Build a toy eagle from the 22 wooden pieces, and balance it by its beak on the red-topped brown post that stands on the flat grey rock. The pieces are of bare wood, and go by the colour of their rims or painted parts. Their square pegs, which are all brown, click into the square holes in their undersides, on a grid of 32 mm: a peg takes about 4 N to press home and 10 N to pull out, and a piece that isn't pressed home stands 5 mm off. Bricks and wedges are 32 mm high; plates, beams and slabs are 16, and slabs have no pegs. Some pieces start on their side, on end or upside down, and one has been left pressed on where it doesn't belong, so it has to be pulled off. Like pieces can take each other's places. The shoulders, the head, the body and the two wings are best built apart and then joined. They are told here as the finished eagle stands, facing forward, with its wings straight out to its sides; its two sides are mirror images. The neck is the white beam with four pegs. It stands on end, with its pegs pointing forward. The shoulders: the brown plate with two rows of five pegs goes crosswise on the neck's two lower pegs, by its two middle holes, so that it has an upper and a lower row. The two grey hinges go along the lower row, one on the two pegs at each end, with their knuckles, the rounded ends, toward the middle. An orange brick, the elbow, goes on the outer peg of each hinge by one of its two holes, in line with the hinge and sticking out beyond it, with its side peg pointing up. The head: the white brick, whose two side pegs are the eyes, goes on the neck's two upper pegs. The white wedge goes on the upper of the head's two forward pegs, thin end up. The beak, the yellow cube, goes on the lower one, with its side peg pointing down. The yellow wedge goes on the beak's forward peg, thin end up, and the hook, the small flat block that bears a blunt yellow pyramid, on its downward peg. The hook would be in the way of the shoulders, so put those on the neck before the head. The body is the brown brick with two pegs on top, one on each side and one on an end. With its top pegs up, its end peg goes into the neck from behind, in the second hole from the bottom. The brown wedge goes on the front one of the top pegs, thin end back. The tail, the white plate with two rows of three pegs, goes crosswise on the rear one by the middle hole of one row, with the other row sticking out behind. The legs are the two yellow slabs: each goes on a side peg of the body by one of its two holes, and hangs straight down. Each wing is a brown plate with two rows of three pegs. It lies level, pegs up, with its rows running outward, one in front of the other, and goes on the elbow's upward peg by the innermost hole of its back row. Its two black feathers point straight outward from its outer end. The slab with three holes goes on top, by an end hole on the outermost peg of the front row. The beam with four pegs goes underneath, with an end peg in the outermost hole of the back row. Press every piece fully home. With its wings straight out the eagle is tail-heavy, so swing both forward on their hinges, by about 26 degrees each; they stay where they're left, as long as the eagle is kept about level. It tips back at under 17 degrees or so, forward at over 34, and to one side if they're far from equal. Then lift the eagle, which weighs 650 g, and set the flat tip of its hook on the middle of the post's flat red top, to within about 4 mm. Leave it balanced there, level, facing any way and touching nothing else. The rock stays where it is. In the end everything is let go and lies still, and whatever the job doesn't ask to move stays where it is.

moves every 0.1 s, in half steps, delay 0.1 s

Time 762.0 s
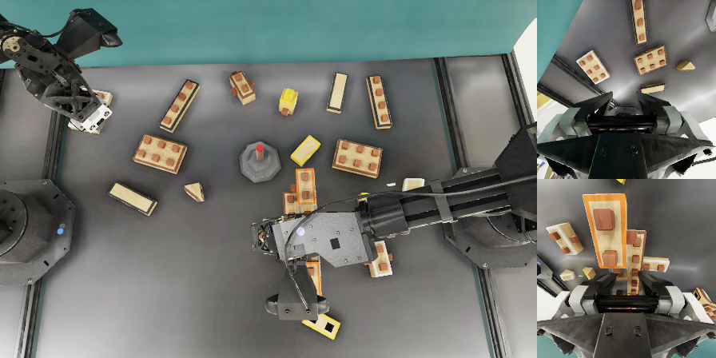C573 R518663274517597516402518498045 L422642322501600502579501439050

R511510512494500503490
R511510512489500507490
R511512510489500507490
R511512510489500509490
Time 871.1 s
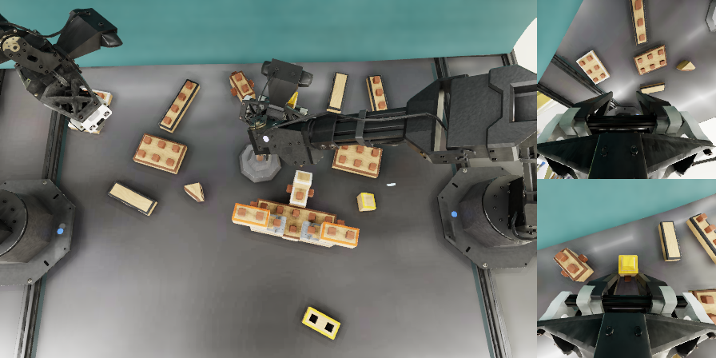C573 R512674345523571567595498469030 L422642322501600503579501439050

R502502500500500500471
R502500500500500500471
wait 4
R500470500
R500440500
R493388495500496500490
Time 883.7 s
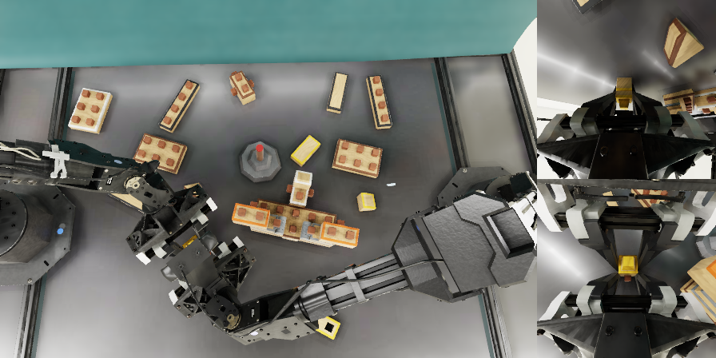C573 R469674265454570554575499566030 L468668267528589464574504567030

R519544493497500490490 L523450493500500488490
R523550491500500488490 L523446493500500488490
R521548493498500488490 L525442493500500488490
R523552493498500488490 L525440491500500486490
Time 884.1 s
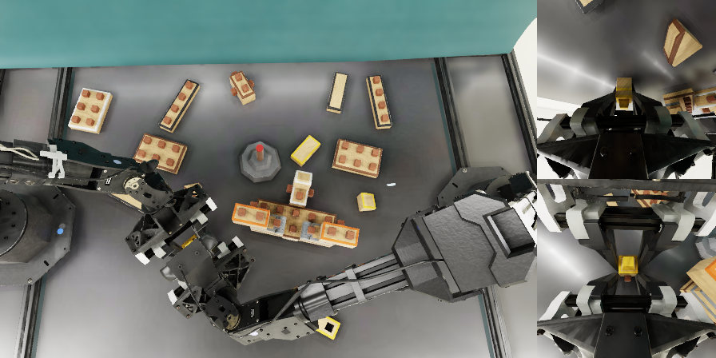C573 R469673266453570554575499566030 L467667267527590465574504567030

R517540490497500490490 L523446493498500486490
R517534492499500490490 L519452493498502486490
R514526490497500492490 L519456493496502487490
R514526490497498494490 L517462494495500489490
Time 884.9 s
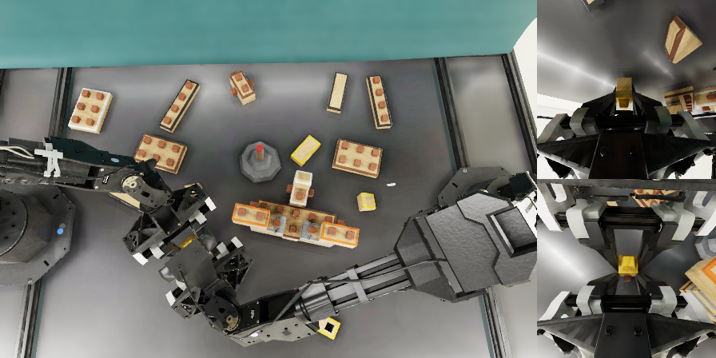C573 R469671265453570554575500566030 L467665267527589463574505567030

R507514491 L510470497497500492490
R505512493 L511472495497502492490
R507514493 L511472495497502492490
R509518493 L512472498499500492490
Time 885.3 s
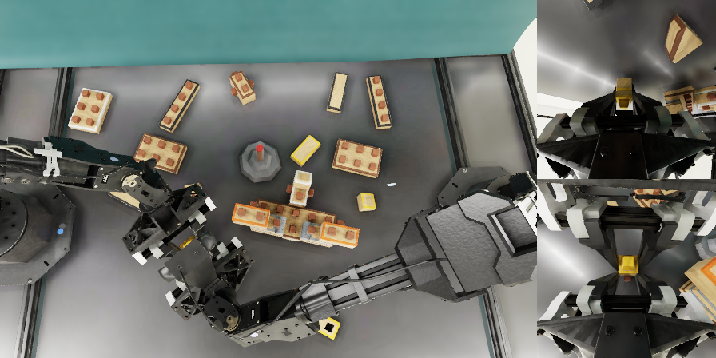C573 R469671265453570554575500566030 L467665266527589463575505566030

R507516493 L511474495499500492490
R507516495 L511474495499500492490
R509518495 L512474498499500492490
R508518497 L513472496499500492490
R507514495 L510474497499500492490
R509518495 L510474497499500492490
R507516495 L511474495499500492490
R507518495 L510474497499500492490
R509516495 L510472497499500492490
R505514495 L511474495499500492490
R507516495 L511474495499500492490
R509518495 L512472498499500492490
R506516497 L512472498499500492490
R509518493 L511474495499500492490
R507516495 L512474498499500492490
R507516495 L512472498499500492490
R509518495 L512472498499500492490
R509518495 L511474495499500492490
R507518493 L510474497499500492490
R509518495 L513474496499502492490
R507514495 L512472498499500492490
R507518493 L510472497499500492490
R507516495 L511474495499500492490
R507516495 L510488497499500492490
R507518495 L511500495499500492490
R507518493 L509512495499500492490
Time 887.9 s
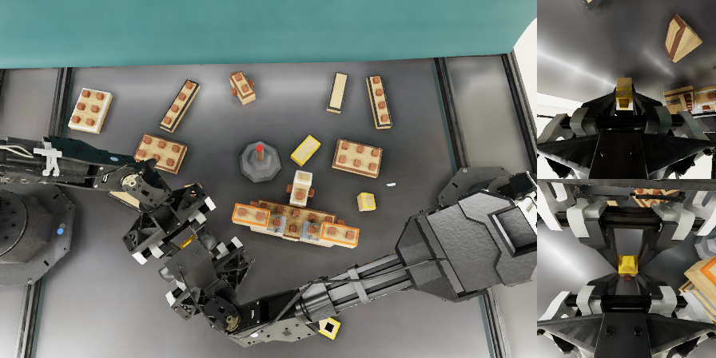C573 R469671265453570554575500566030 L467665266527589463575505566030

R506516497 L508522497499500494490
R503510494 L506508497
R499504496 L505494497
R497500495 L506482497501498496490
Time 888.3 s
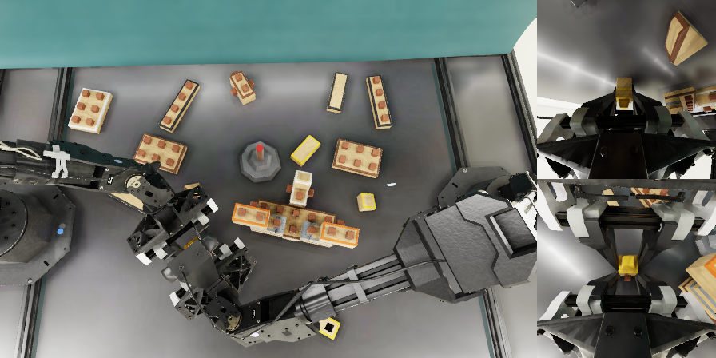C573 R470673265455571554575498566030 L468668266530588462575503566030

R497500494 L508476499
R497500495 L510472497
R499500494 L510472497499500494490
R501504496 L516470498499500492490
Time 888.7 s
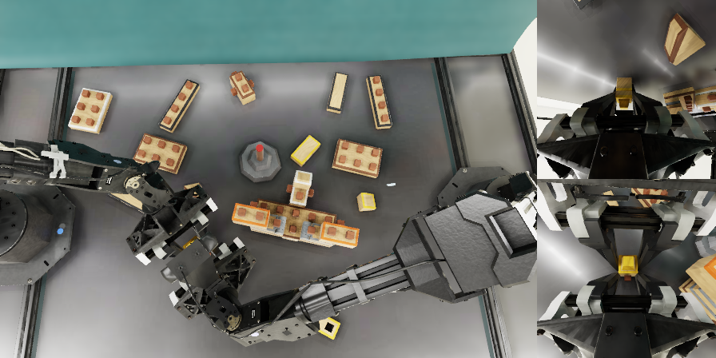C573 R470673265454571554575498566030 L468667267529588463575503566030

R503510494 L519466496499500490490
R507520495501500496490 L519464496499498490490
R508522497 L523460497500498488490
R509522495 L523458497500500488490
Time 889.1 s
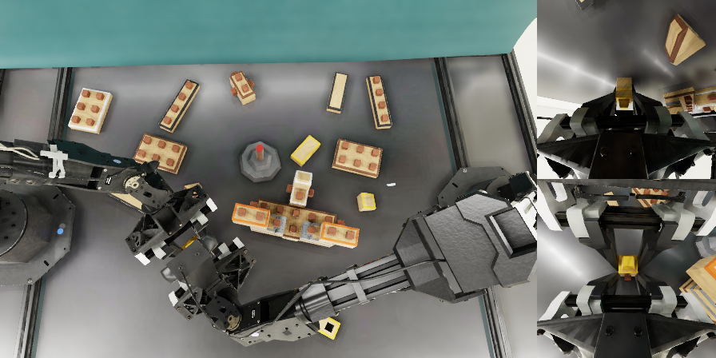C573 R470673265454570554575499566030 L468667267528588463575504566030

R509520493 L527458498500498488490
R509522495499500494490 L525456495502500488490
R509522493499500494490 L527454498504498488490
R507522495497500494490 L523454493503500492490
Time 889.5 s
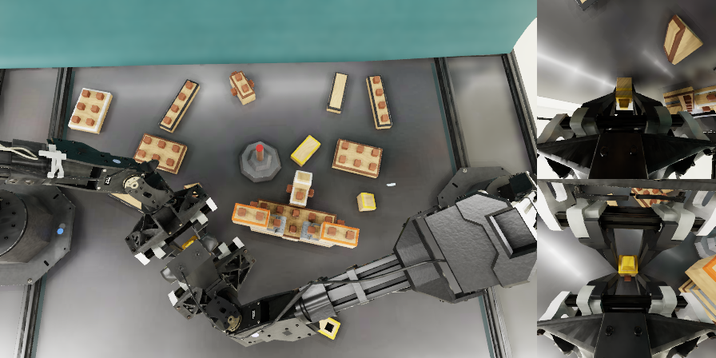C573 R469672265453570554575498566030 L468667267528589464575504566030

R507522493497498494490 L525456495503500494490
R509522493497500494490 L525458495503498496490
R511528493499500494490 L525460497503500496490
R511532493499500494490 L525464497501500490490
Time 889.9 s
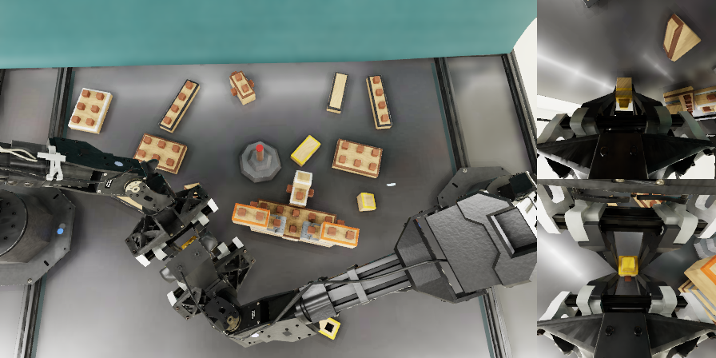C573 R469671265453570554575499566030 L468665266524591466574505567030

R511532493499498492490 L527464498503500480490
R511532493499498492490 L527464498501500476490
R509532491497498494490 L527464498500500472490
R509530493497498494490 L525464497496500473490
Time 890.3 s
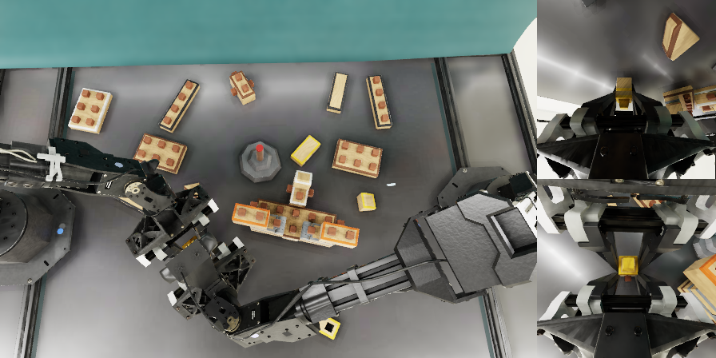C573 R470672265454570555575498566030 L468666266527590466575503566030

R507528495499498494490 L520462499493498475490
R506528497 L522460499489496478490
R504526499 L522460501486496484490
R507528495 L522460499489496492490
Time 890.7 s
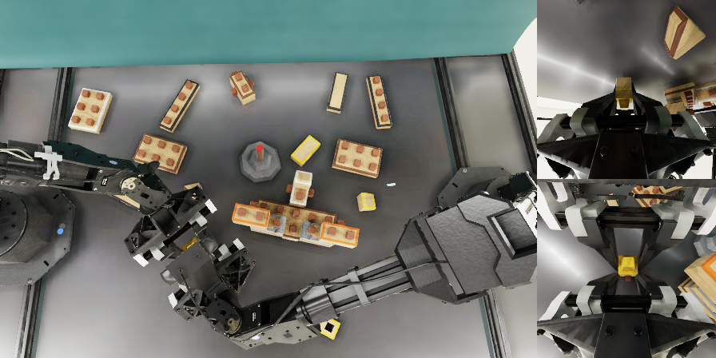C573 R470672264454570554575498566030 L468666266531587462576501565030

R508530497499498494490 L520464501494494499490
R508532497497500494490 L522466499503496496490
R510536497499500492490 L526466502509496493490
R509530495499498494490 L520470499505498491490
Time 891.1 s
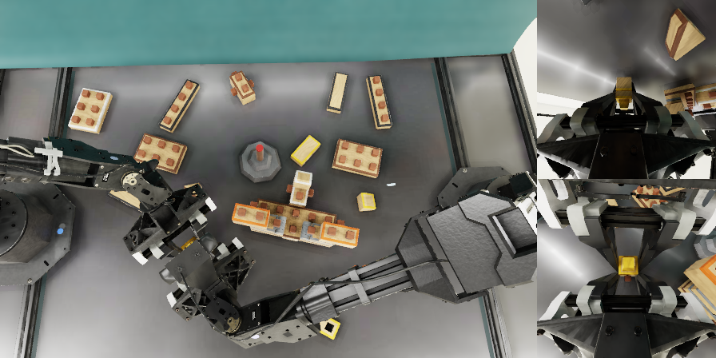C573 R469671265453569554575499566030 L468665266528588462575505566030

R508522497 L514470502501500492490
R506518497 L508472499499500492490
R503512496496500497490 L508472501497500494490
R505512495 L508472501497500494490
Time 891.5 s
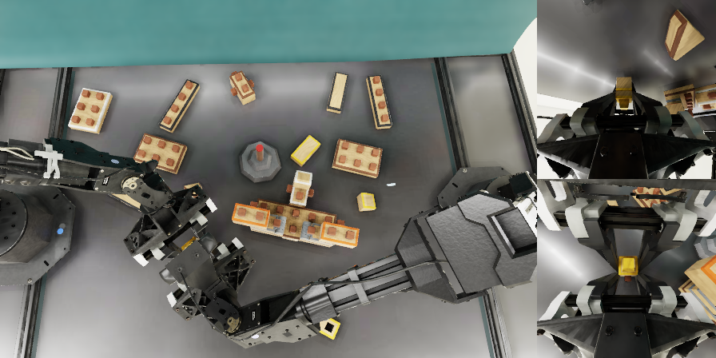C573 R469671265453570554575499566030 L468665266528589463575504566030

R505514495 L506474499497500494490
R505514495 L510474499499500492490
R507514495 L508476497499500494490
R507516495 L510474499499500492490
R507514493 L508474497499502492490
R507514495 L508476497499500494490
R507516495 L508474497499500492490
R507514493 L508474497499500492490
R507516495 L508476499499500494490
R507516493 L510474499499500492490
R507516493 L508474499499500492490
R507516493 L508488497499500492490
R507516493 L508502497499500494490
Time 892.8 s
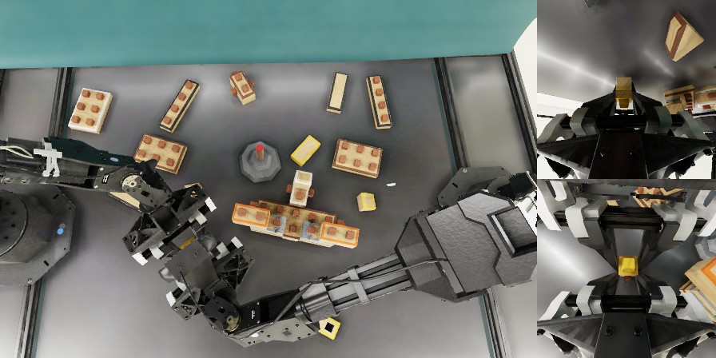C573 R469671265452570554575500566030 L467665266527589462575505566030

R507514495 L506514497499500494490
R505512495 L506524499
R501508496 L506508499
R499500496 L506490499
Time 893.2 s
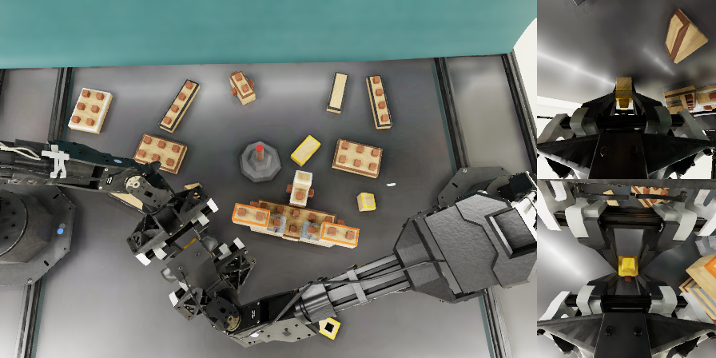C573 R470673265455571554575498566030 L469667266530588462575503566030

R497498495 L506480501501498496490
R499498496 L508474501
R501500494 L510472499501498494490
R501502494 L512468498499500492490
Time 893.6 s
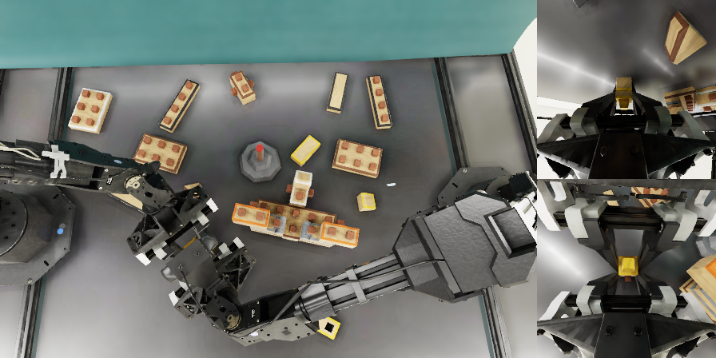C573 R470673265454571554575498566030 L468667266529588463575503566030

R505510493500500498490 L518466498499498490490
R507518495499500496490 L518466498499498490490
R509522491499498494490 L522462499500498488490
R513530494499500492490 L523460497500500488490
R513528494499500494490 L524456499500498486490
R513530494499500492490 L527452498500498486490
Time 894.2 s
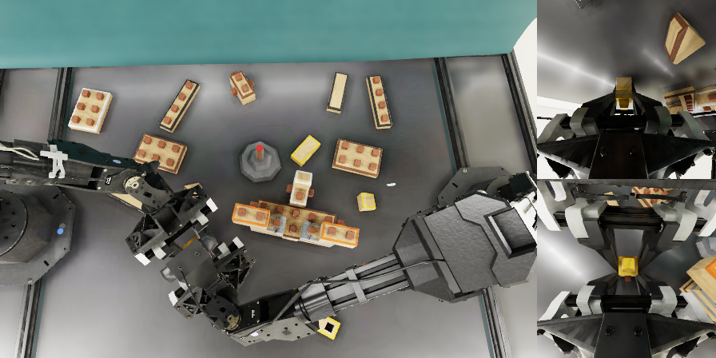C573 R469673265454570554575499566030 L468667266529588463575503566030

R511530495499500494490 L526452500504498488490
R511528493499500494490 L529448498504498488490
R513532494499500492490 L527450498503498492490
R515534494497500492490 L527452498503498492490
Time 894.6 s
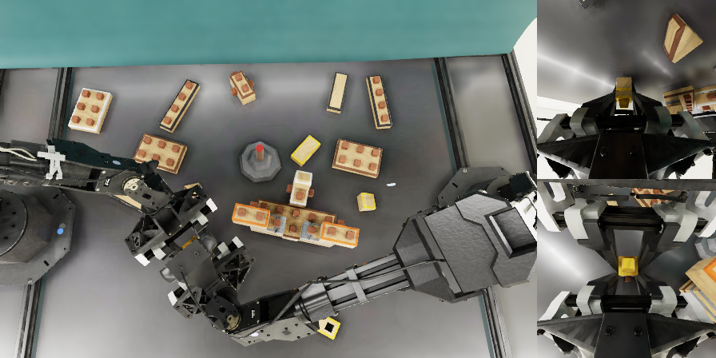C573 R469672265453570554575499566030 L468666266527590465575504567030

R515534494499500492490 L526456500506498499490
R515538496497500492490 L527456498510500501490
R515540494497500492490 L526458500504500488490
R515540492497500492490 L526464500497502475490
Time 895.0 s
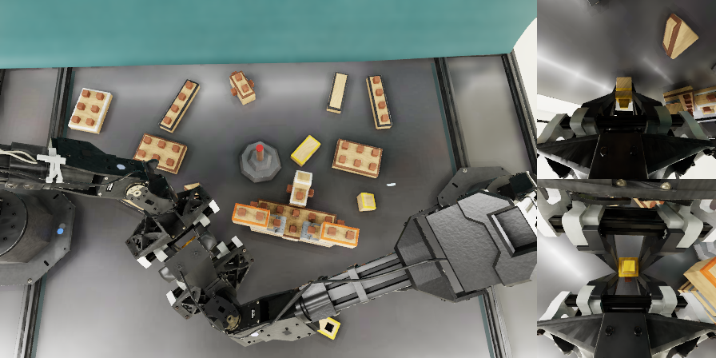C573 R469671265453570554575499566030 L468665266522592468574506567030

R515540492497500492490 L527464498496500469490
R515540492499500492490 L526462502498498467490
R513534496499500492490 L526458502496496471490
R512534498499500492490 L526456504493496475490
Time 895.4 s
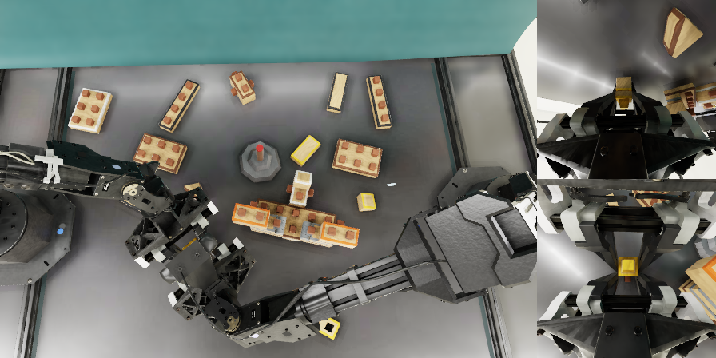C573 R469672265453570554575499566030 L468666266528590466576501565030

R510534497499500494490 L524458503489496480490
R512534498499500492490 L522458503484496484490
R510532497499500494490 L524458501489494490490
R510536499499500492490 L522462499494494497490
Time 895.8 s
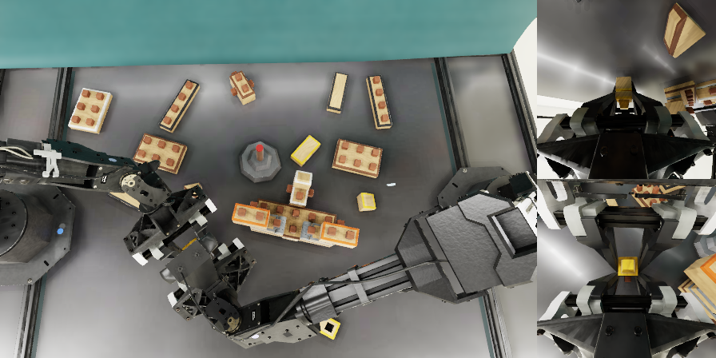C573 R469671265453570554575499566030 L468665266531587461576502565030

R513538496499500492490 L524464501503494496490
R512540498499500492490 L526466502509496493490
R511532495499500492490 L520468503505496491490
R511528495499500494490 L516470500501498492490
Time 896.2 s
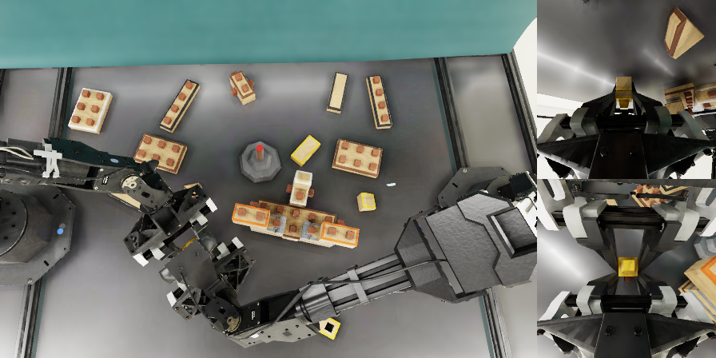C573 R469671265453570554575499566030 L468665266528589464575503566030

R507520495 L514470500499498492490
R507520495 L512470502497498492490
R507514493497500495490 L506474501497500494490
R505508495498500498490 L506474499497500494490
R507514495 L506476501497500494490
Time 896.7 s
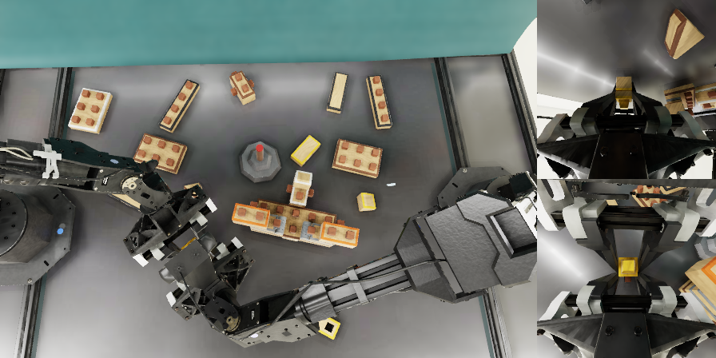C573 R469671265453570554575499566030 L468665266528589463575504566030

R507512495 L506474499497500494490
R507512493 L506476499499500494490
R507514491 L506476499499500494490
R507514491 L506476501499500494490
R509514495 L506478501499498494490
R507514495 L508476499499500494490
R507514495 L506478499499500494490
R507514493 L506478499499500494490
R509512493 L506476499499500494490
R507514495 L508476499499500494490
R507514493 L508476499499500494490
R509514493 L506478499499500494490
R507512495 L506478499499500494490
R507514495 L510476499499500494490
R509514493 L506478499499500494490
R509512493 L506478499499500494490
R507514493 L506478499499500494490
R507514495 L508478501499498494490
R507514493 L506478499499500494490
R509514493 L508476501499500494490
R507514493 L508476499499500494490
R509514493 L508478499499500494490
R509516495 L508476501499498492490
R507514493 L508478501499498494490
R507516493 L506476499499500494490
R507512495 L508478501499500494490
R507514495 L508486499499500494490
R509514493 L506496499499500494490
R509514495 L508502499499500494490
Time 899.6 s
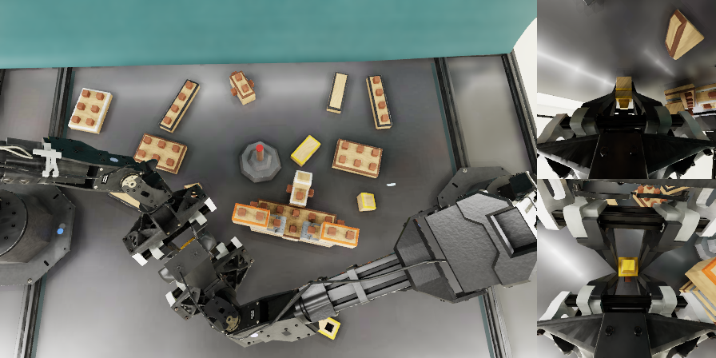C573 R469671265453569554575500566030 L468665266528588462575505566030

R507514495 L506510499
R507512495 L504514501
R503506492 L502514500
R501502494 L500510500
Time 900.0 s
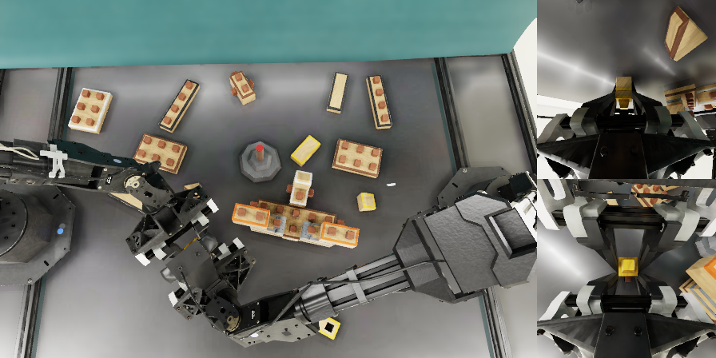C573 R470673265454571554575498566030 L469666266529588462576503565030

R499500494 L498508500
R499496494 L496504499500498500514
R497494495 L496504499500498500514
R497496494 L496502499500498500512
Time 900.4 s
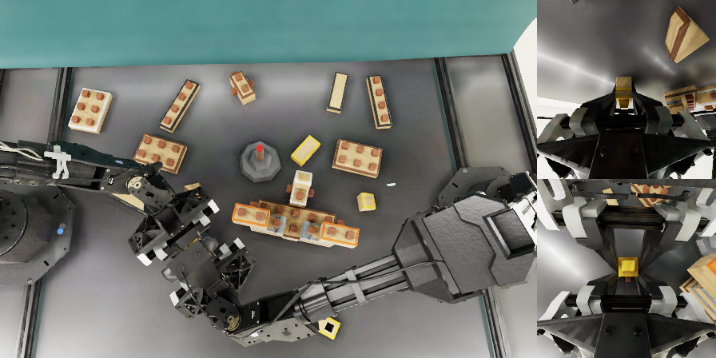C573 R470674265455571554575498566030 L469667266530588462576502565037

R499494494 L494502497
R499496496 L492502497
R497494494 L492502497
R499492496 L492504497
R499494496 L492496497
R499494496 L492488497
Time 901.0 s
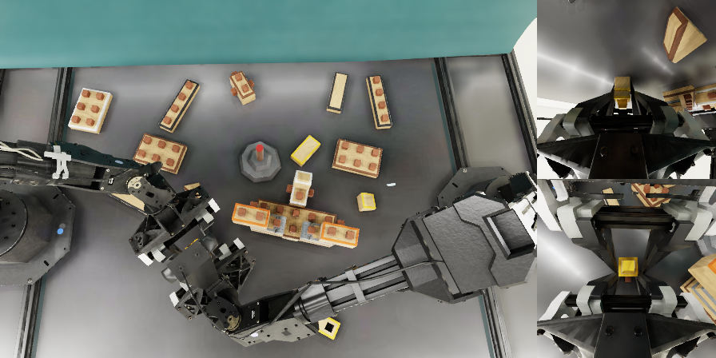C573 R470674265455571554575498566030 L469667266531588463575502566044

R498494498 L494480499
R498494498 L496472497
R497494495 L500474498
R498492498 L502476500
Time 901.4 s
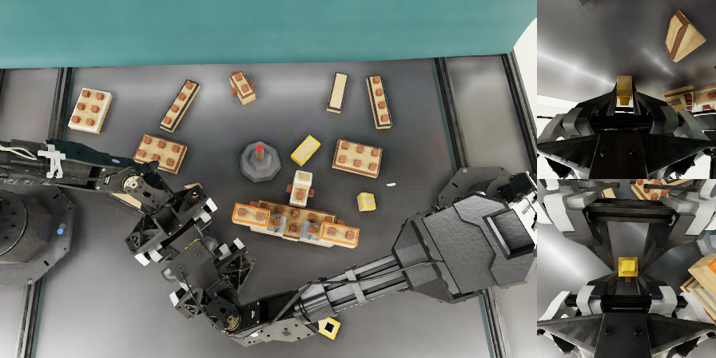C573 R470674265455571554575498566030 L468665266529588462575504566044

R499494494 L504482499
R499494494 L504488499
R499494496 L506490499
R499494496 L506490501
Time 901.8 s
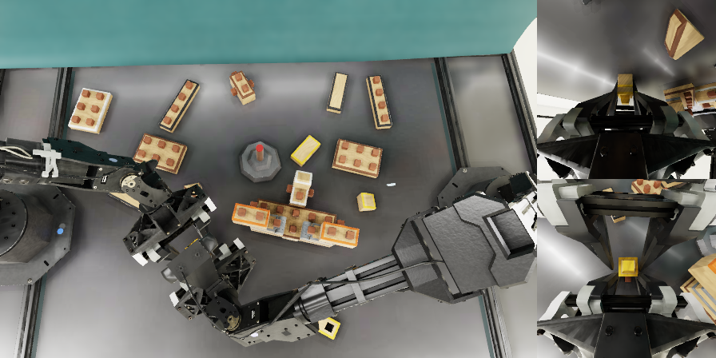C573 R470674265455571554575498566030 L468665266529588462575504566044

R499494496 L504490501
R499496496 L508488501
R499494496 L504490499
R499496494 L506488499
R499494496 L506490501
R499494496 L504490499
R499496496 L504490501
R499494496 L504490501
R497492495 L506490501
R499496496 L506490501
R499494496 L506490501
R499494496 L504490499
R499496496 L506488499
R499494496 L504490499
R499494496 L504490499
R499496496 L506488501
R499494496 L506490501
R499494496 L504490499
R498494498 L506490501
R499494496 L504490499
R497494494 L504490501
R499494494 L506490501
R497492494 L506490501
R497492494 L508492497
R499494496 L510492497502498498500
R499494496 L511498495504498501500
R499496494 L511500491506498501500
R497492495 L507500491
R499494494 L505496493
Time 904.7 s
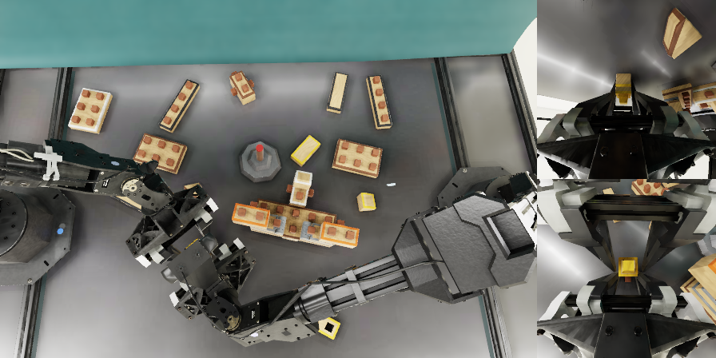C573 R470674265455571554575498566030 L469665266529589466574502568044

R496492497 L506496497
R499494494 L505496497
R499494496 L505496497
R499494496 L505496497
R499494496 L505496497
R499496496 L505494495
R499494494 L505496497
R497492494 L505496497
R497492495 L503496494
R501494496 L505496497
R499494496 L503498496
R500494498 L503496494
R499494496 L503496496
R498494498 L503496496
R499492494 L501498494
R499494496 L503498496
R499494496 L503496494
R499494496 L501498496
R497492494 L503496496
R499492496 L501496494
R499492496 L503496494
R499496496 L503496496
R498494498 L503496496
R498494498 L501498496
R498494498 L501498496
R497492495 L501500494
R498494498 L501504494
L501504494
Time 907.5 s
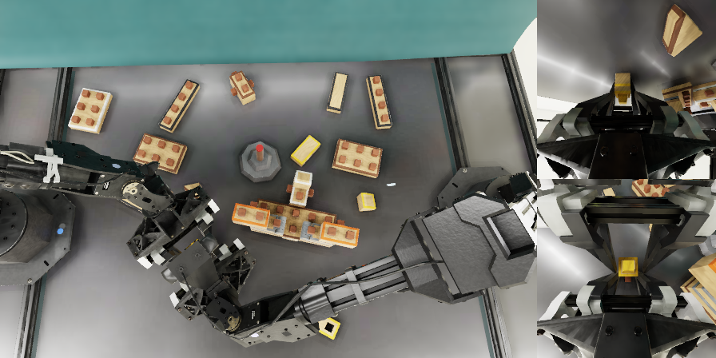C573 R470674264454571554575498566030 L470665266529589466574502568044

R498492500 L497508494
R498494498 L497502494
R498496498 L495504493
R497494495 L495502495500502500460
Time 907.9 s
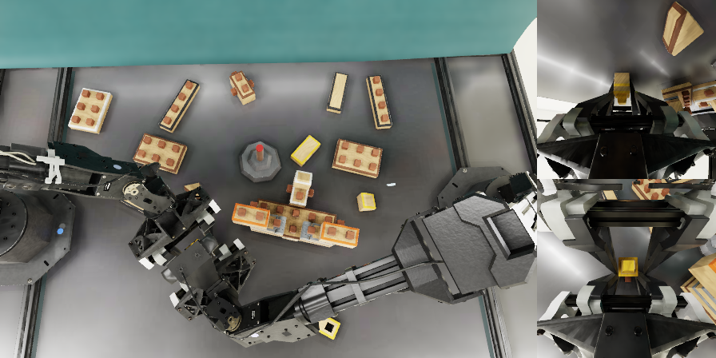C573 R470674264454571554575498566030 L470665266530589466573501568044

R498494498 L495504495500502502460
R495492495 L498500498500500500470
R494492497 L496504499500500502471
R496492497 L498502498500502500471
R494492497 L496502497
R496492497
R496494497
R496492497 L498502500
R494490497 L496502499
R496492497
R496492497 L496502497
R495492495
R496492497
R494492497
R494490497
R497494495
R496492499
R496494497
R496494497 L496502499
R497492495
R496492499
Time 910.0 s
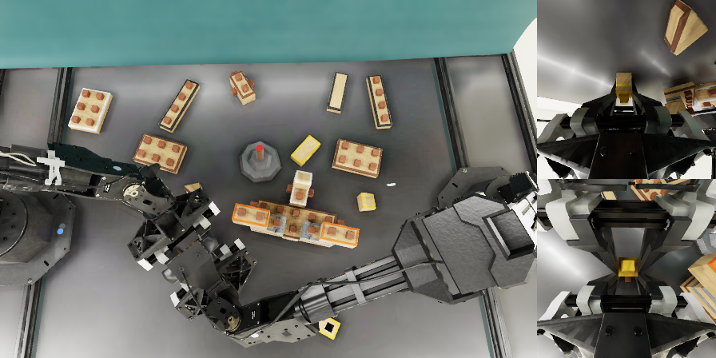C573 R470674264455571554575498566030 L470666265530589466574501567030

R496492499
R494490499
R497494495
R496492497
R497492495
R496492497
R498494500
R496492499
R496492497
R496492497
R498492498
R494490497
R500504498500498500490 L502496500
R508520501501500496490 L502490498
R510524501501500494490 L506482501500498498490
R512528500499500494490 L508478501
R514532500499500492490 L512474500
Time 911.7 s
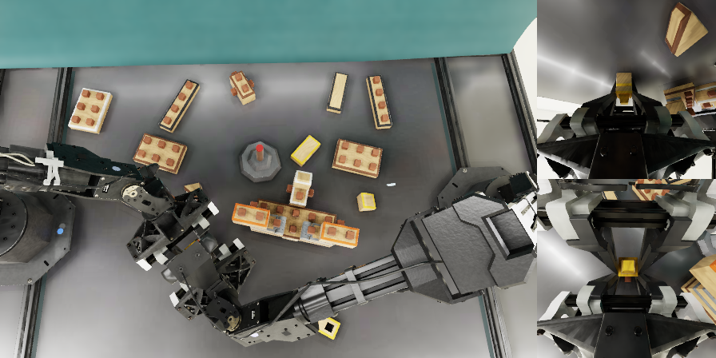C573 R470674265454571554575498566030 L469666265529590466574502567030

R518538498499502492490 L514468500501500494490
R522544499499502490490 L518468498501500492490
R527550498500502488490 L519466496499500490490
R527554496500502486490 L521464497499500490490
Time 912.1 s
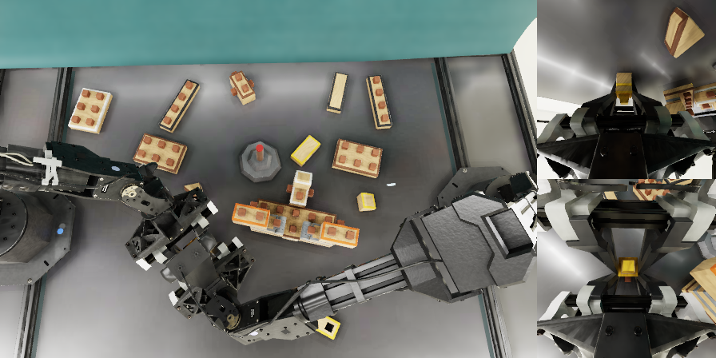C573 R469674265453570554574498567030 L469665265528590467574502568030

R527554496500502486490 L523462497499500490490
R527550498498504488490 L525458497500500488490
R529552498498504486490 L527456496500500488490
R529554498500502486490 L527452498500498488490
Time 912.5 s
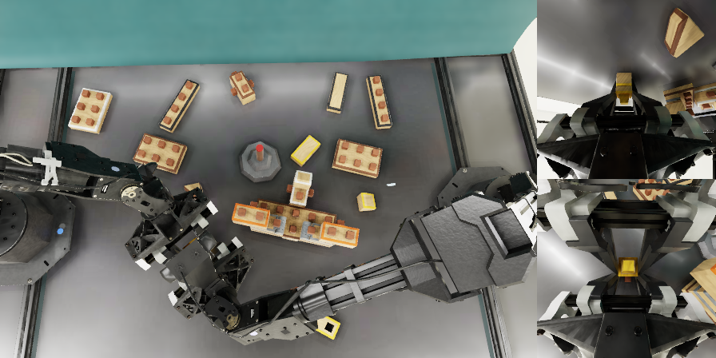C573 R469674265453570554575498567030 L468665265527590467574502568030

R529554496498502486490 L527446496500500488490
R527554496498502488490 L525444495500498488490
R527552494498502488490 L520458499499498492490
R521536495499502490490 L514476498
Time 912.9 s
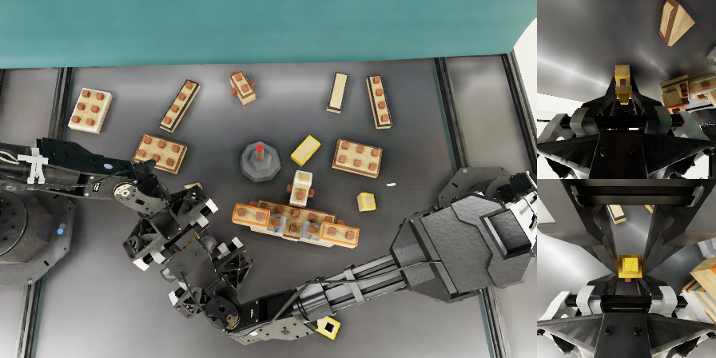C573 R469674265454570554575498567031 L470660265530590468574499568030

R517524496499502494490 L510484499498500498490
R515518496499502494490 L508490499
R513514494499500496490 L506492501496500499490
R513512494 L508492499
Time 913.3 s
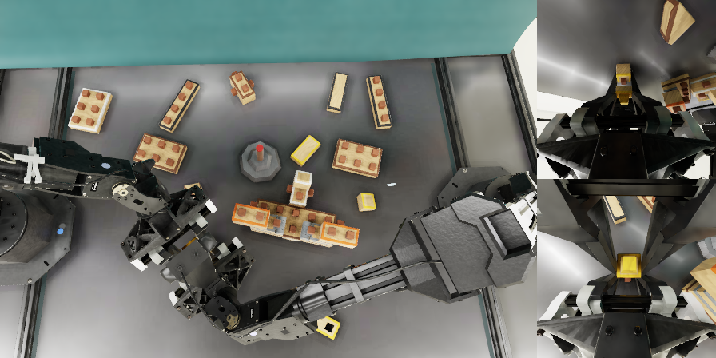C573 R469674265454570554575498567031 L469660265529590467574500567030

R509506491 L508492503
R507500493498500498490 L506496503
R505494493 L507496505
R503490492498500502490 L505498505
